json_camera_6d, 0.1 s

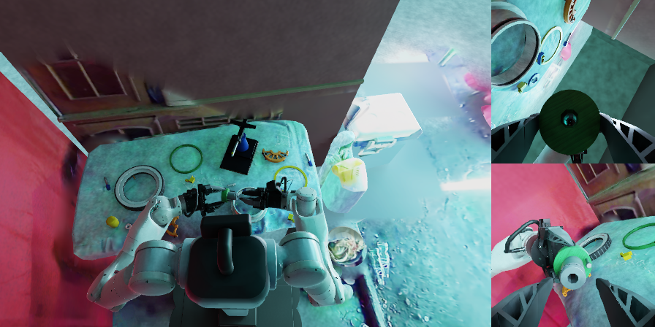R -8 138 1194, -98 -8 20, 21 -41 89, 48. L -92 134 1205, 93 -21 31, -3 -87 -49, 58. Camera 1320, 0 -50 -86
{"right": {"position": [-0.008, 0.138, 1.194], "rotation": [-0.013, -0.911, -0.412, 0.215, -0.405, 0.889], "gripper": 0.048}, "left": {"position": [-0.092, 0.134, 1.205], "rotation": [-0.375, -0.443, 0.815, -0.030, -0.872, -0.488], "gripper": 0.058}}

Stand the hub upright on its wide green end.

{"right": {"position": [-0.019, 0.137, 1.196], "rotation": [-0.014, -0.911, -0.412, 0.214, -0.405, 0.889], "gripper": 0.047}, "left": {"position": [-0.092, 0.134, 1.205], "rotation": [-0.375, -0.443, 0.814, -0.031, -0.872, -0.489], "gripper": 0.044}}
